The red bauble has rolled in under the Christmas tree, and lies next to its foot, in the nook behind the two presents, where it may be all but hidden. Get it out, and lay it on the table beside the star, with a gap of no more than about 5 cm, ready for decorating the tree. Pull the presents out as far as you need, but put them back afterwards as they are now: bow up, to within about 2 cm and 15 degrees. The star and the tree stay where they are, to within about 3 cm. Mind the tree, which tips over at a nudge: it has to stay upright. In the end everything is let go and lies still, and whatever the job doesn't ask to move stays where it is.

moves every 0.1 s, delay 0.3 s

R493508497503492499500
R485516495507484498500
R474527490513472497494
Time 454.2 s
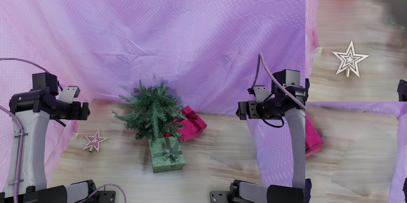C550 R594635343502589545600499498090 L417633344501587548600501497090

R465528490519462496494
R459529493523455495492
R456527497525452495495
R456527499526451495493
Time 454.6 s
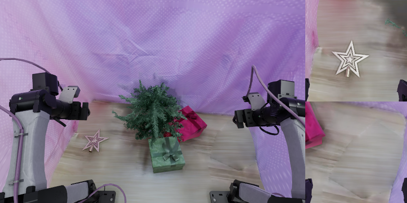C550 R589646338496587548599496516084 L417633344501587548600501497090

R455527498527450495500
R454527497527449495494
R453526495527448495500
R453526494528448496494
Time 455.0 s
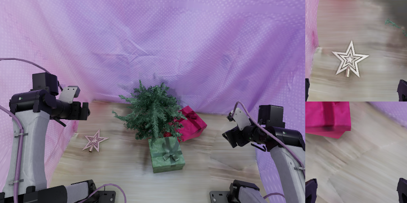C550 R577659334476579557583485555076 L417633344501587548600501497090

R453526492528449496500
R453527489528449497494
R453526489528449497495
R458523490527454498495
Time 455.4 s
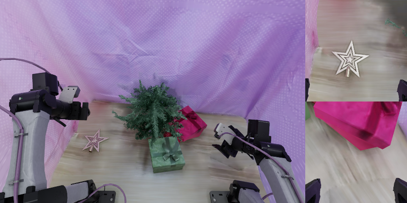C550 R565673331453570554548469582069 L417633344501587548600501497090

R463522490524458499500
R471513493521467500500
R477506495517474501500
R484499497513483502500
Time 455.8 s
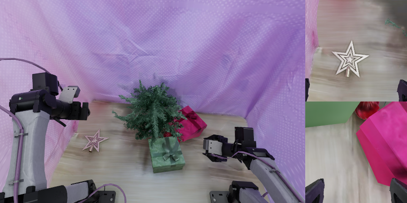C550 R553685327435564540506452587063 L417633344501587548600501497090

R490497497508490503500
R493498495504494503500
R494498494501495503500
R494499493499496503500
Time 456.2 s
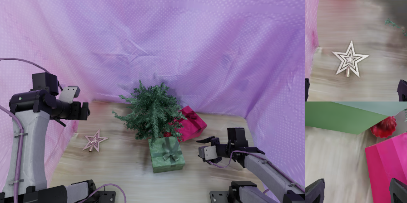C550 R549687327429561536489440579063 L417633344501587548600501497090

R494499492499496503500
R495500493498497503500
R497501494498498502500
R499500497
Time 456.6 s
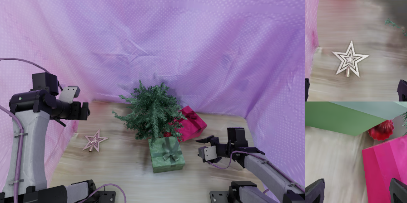C550 R548687327428560536487438578063 L417633344501587548600501497090

R500501498
R500501498
hold
hold
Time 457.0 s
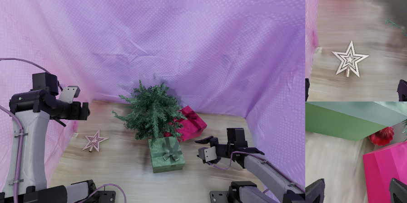C550 R548686326426558534487438577063 L417633344501587548600501497090

hold
hold
hold
hold
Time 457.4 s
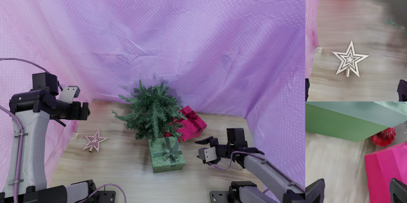C550 R548687326426559533487439578063 L417633344501587548600501497090

R490505500500498501500
R480510500500496502500
R466518499500493503500
R459521503501493504500
R459514509504496504500
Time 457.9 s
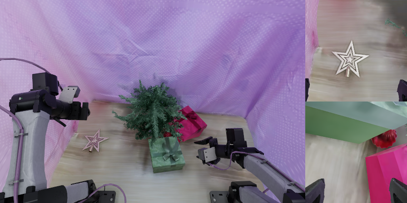C550 R544688324424558529484440579063 L417633344501587548600501497090

R463504515506500504500
R464494516509504504500
R464491513508506503500
R462492507506508503500
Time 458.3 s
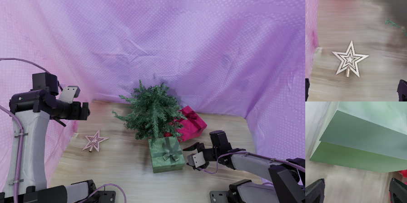C550 R531697320420558515475445580063 L417633344501587548600501497090

R462493506505509502500
R459494505504509502500
R457493506504509503500
R452489508505509504500
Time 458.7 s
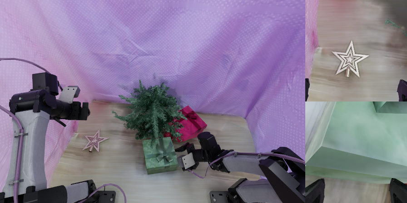C550 R519696318420557516474442577063 L417633344501587548600501497090

R448485510506509505500
R447483510506509506500
R448483509506509506500
R451484509505509506500
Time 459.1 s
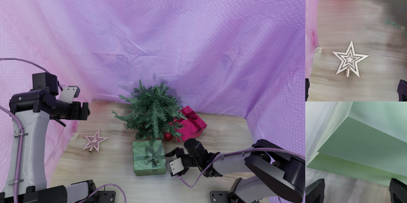C550 R506699313422560515472444578063 L417633344501587548600501497090

R454485508505508506500
R459485509504508506500 L508505493501496502500
R463486508504507506500 L516509487502491504500
R474486509504506506500 L535516474504490505500
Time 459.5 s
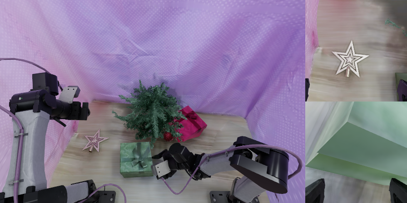C550 R492698311422560518474443578063 L417633344501587548600501497090

R483488511503506506500 L544517467507488506500
R513483514503505506500 L549519463508488505500
R536479515503504506500 L549520465508487504500
R557472516503503505500 L550522469508488504500
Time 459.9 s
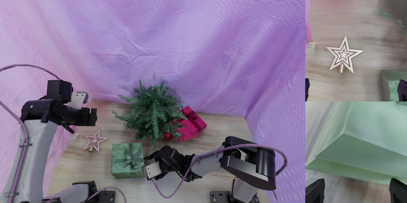C550 R485698311422559520476442578063 L430640336498587549600505496090

R562465518504502506500 L551524469507489504500
R561464517504500505500 L552526469506490504500
R564471513503498502500 L554526470506492504500
R566476509501497498500 L556529473507494505500
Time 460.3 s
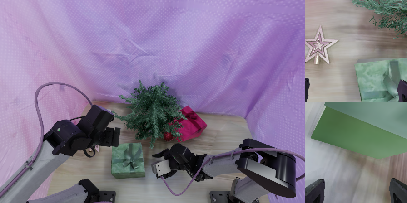C550 R501692315421557525482441579063 L453648322499585553599508489090

R568480504499496496500 L558531475507497505500
R567482499494504492500 L559532482508499505500
R564478497490512490500 L563532488509501504500
R560471496488519489500 L565528501512503502500
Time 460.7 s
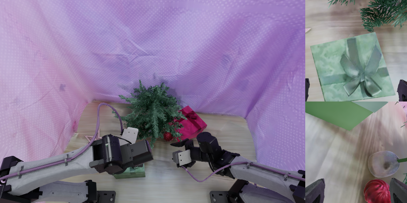C550 R523680322421552532489436576063 L475659309495584554597516484090

R563471498486524488500 L567526511515505501500
R559478497485524488500 L561524525523508500500
R555483497486523488500 L557523534530510499500
R541491495488517489500 L550522542534512500500
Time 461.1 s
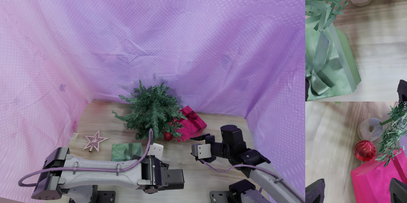C550 R543669324432559543501442581063 L495673305492581559595523480090

R532493496491513491500 L544524547535512502500
R520497497495507493500 L530527547533510505500
R513499500498505495500 L519528547530507506500
R507498501500502496500 L502525540523502507488
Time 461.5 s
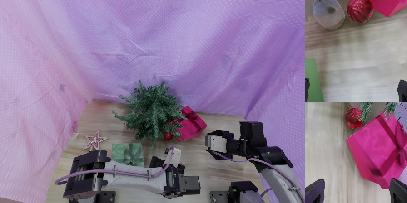C550 R556663323447569548515451586063 L512685313501564577593527476090

R506496503502502497500 L492522533517499508488
R505495505503502497500 L488515523512497507489
R505494506503502498500 L485512516509497508495
R504494505503501498500 L488506510507498507500
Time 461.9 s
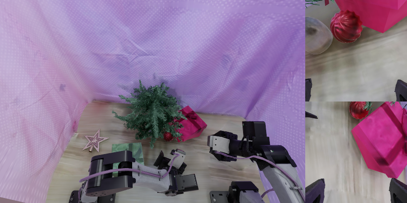C550 R558664322449573546516455588063 L514697325503548588590537477079

R503495504503501499500 L490502507505498506500
R502498503 L492499505504498505500
L492499505504498505500
L492499505504498505500
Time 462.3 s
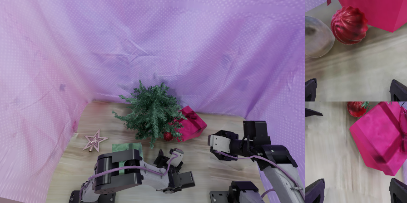C550 R559663323451573548516453587063 L513701328501544590589540479075

L492499505504498505500
L492500504503498505500
L494500502502499504500
L496500501
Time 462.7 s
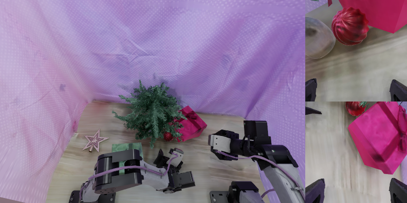C550 R560663323452573549516453587063 L512700328500543590589541481074

hold
hold
hold
hold
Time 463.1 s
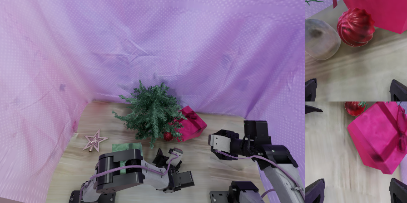C550 R560663323452573549516453586063 L511700329498541591588544483075

L507499508500504498500
L515498516501509497500
L513499526500510497500
L514497531500510496500
L514498529499507496500
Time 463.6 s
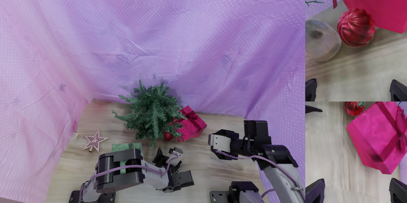C550 R560662323452572549516452586063 L510701331498540592586547481074

L512500524498505497500
L514500518498504497500
L515501514498504496500
L515501511498504496500
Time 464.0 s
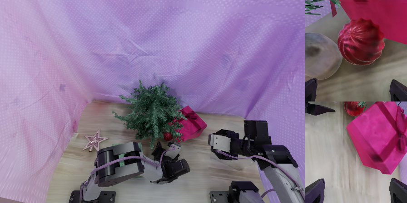C550 R560662323452572549516452586063 L510701341500539592585548480074

L513501508498503496500
L513501505498503496500
L512501502498503496500
L512501501498503495500
